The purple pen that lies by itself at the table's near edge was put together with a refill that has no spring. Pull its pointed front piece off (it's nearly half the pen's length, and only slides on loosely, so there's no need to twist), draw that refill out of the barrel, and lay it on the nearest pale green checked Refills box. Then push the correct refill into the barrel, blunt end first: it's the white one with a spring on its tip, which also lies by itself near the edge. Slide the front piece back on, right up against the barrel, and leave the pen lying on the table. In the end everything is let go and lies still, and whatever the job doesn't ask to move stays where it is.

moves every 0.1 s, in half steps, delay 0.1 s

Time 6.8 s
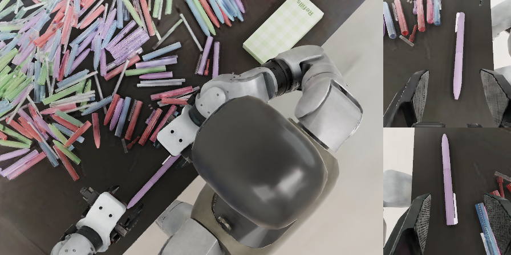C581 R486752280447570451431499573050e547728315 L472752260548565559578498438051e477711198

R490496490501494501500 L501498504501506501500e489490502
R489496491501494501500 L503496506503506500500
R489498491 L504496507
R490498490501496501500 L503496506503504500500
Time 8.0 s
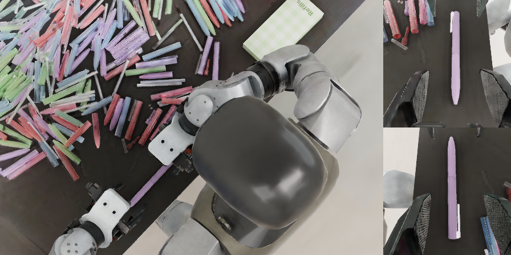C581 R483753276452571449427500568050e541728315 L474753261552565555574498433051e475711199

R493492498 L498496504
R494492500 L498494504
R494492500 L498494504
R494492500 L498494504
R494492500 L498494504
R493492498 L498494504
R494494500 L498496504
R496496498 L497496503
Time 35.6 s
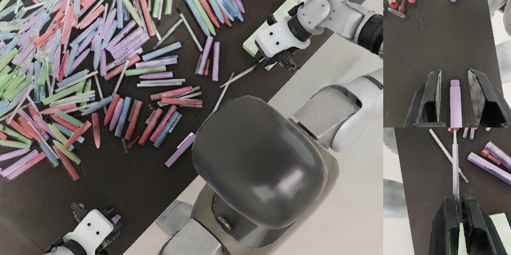C581 R528754324439570464449500586005e585702310 L466758252553566554572499431025e467703202

R523500530500508500500 L496502498
R523500530501508499500 L497502497
R524500535503508500500 L496500496
R524498535501508501500e499510496 L496500496
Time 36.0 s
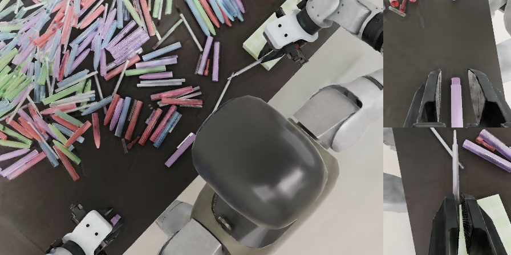C581 R532754328438570465451500587005e585703310 L466759252553566554572499431025e467703202

R526498536500508500500 L496502496
R526498536501508499500 L496502496
R527500535503508497500 L496500498
R525500532501508499500 L496500498
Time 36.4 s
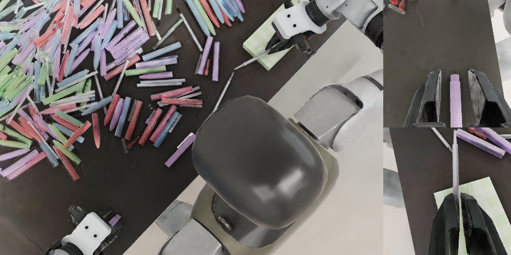C581 R535754332437570466453500588005e585704310 L465759251553566554572499431025e467703202

R522500529501508499500 L496500498
R519498529500508500500 L496500498
R519498526500508500500 L496500498
R518498525501508501500 L496500498
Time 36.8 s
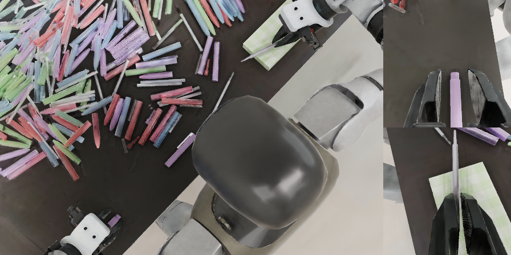C581 R538755336436570468455500589005e584705311 L465759250553566554572499431025e467703202

R518498522501506499500
R515496522503506500500e495488513 L499502499
R515496522503506500500e495484513 L497502500
R514498520500506500500 L497500500
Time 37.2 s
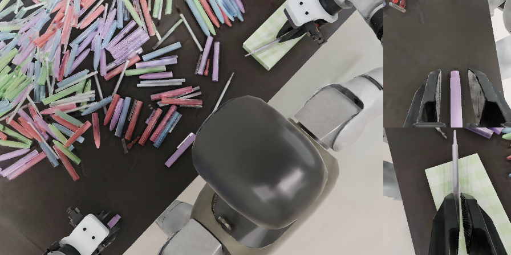C581 R541754338436570469456500590005e583705312 L464759250553566554572499431025e467703202

R512500519500506500500 L497500497
R514498517500506500500
R514498515500506500500
R511498514500506500500
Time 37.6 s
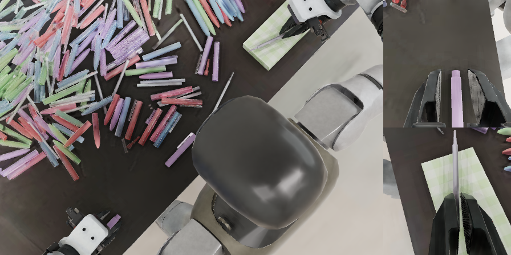C581 R542755340435570469457500590005e583704313 L464759250553566554572499431025e467704202

R509498516e495488510 L497502497
R511498514e497486511
R514500515501506499500
R512498516501508499500
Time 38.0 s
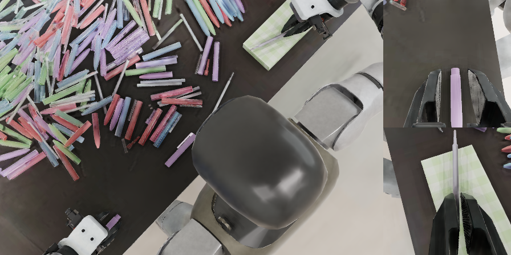C581 R543755340435569469457500590005e582704314 L464759250553566554572499431025e467704202

R512496519501506499500
R511496517 L497500500
R512498519501506499500
R512500513501506499500
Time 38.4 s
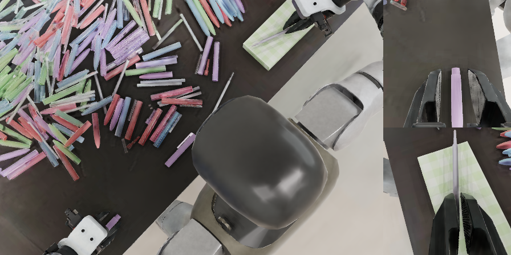C581 R544755342435569470458500591005e581704315 L463759250552566554572499431025e467704202

R510498513
R507498510e498488507
R505498509e498488507
R505498509
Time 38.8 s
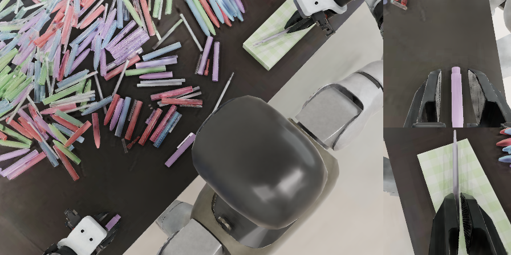C581 R544755342435569470458500591005e581704315 L463759250553566554572499431025e467704202

R507498510
R508496512
R507496513
R505496511
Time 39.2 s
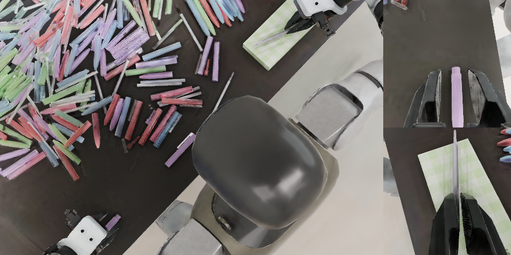C581 R544755342434569470458500591005e581704315 L463759250552566554572499431025e467704202

R505496511
R507496510
R508496512
R508498512
R508498512
R507496510
R507498510
R507498510
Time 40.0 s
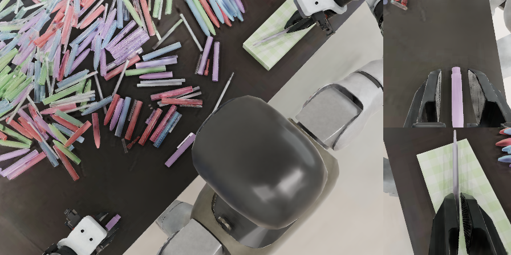C581 R544755343434569470458500591005e581704316 L463759250553566554572499431025e467704202

R507496510
R507498510
R507498510
R507498510
R507498510
R507498510
R507498510
R507496510
R507496510
R510504513
R511508517
R514512517
R517512515500504494500
R517508512500504494500
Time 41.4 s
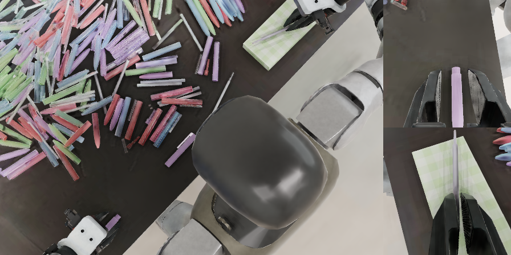C581 R544756344434569470459499591005e579706316 L463759250553566554572499431025e467704202

R514508509
R513510507
R508512509
R510510507
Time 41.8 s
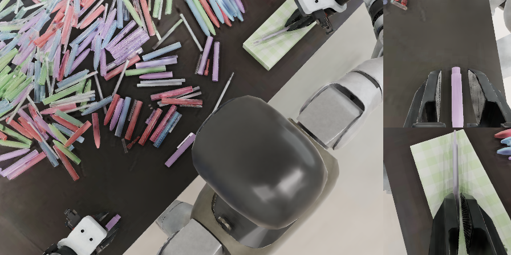C581 R545758345434569470459500591005e578707317 L463759250553566554572499431025e467704202

R511506506
R511502506e498488507
R511502506e498488507
R510502505
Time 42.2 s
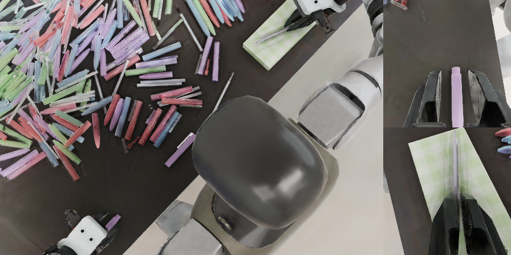C581 R545758345434569470458499591005e577707317 L463759250553566554572499431025e467704202

R508502506500506497518
R508502506500504497518
R513502505499504496511
R513502505
